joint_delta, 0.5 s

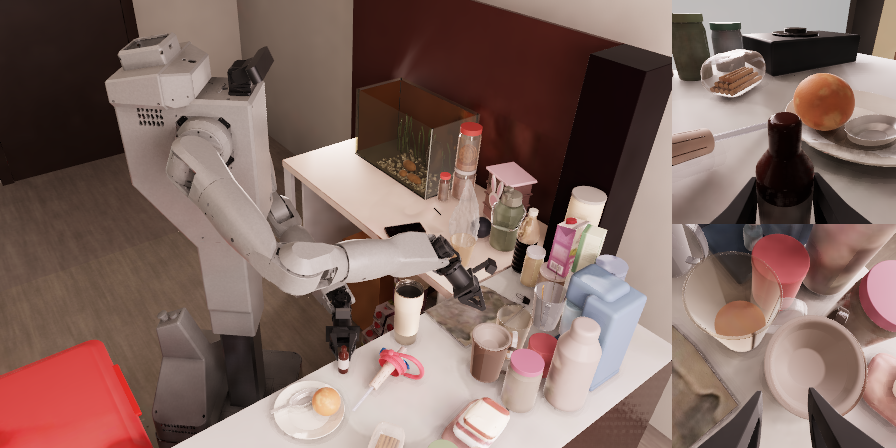R joints -69 -43 86 78 -102 -30 -44, 794 -256 216, 65 -13 -75, -1 -99 16, 28. L joints 14 1 -55 -66 10 -13 32, 415 -341 53, 13 -99 -7, -99 -13 1, 33. Camera 522 -1536 1341, -9 82 -56, 99 11 0

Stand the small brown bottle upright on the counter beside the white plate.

R494500511500493507500501 L512496485518512485493494
